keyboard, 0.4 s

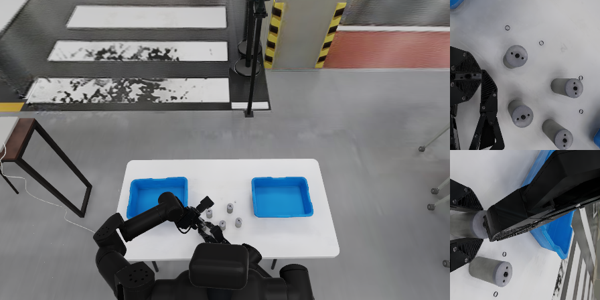R -96 1418 478, -58 47 67, 75 0 66, 35. L -95 1370 483, 26 94 23, 66 0 -75, 8. Camera 1458, 1 83 56, 100 -1 0

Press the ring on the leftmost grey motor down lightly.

R> x8 L> f2 x1
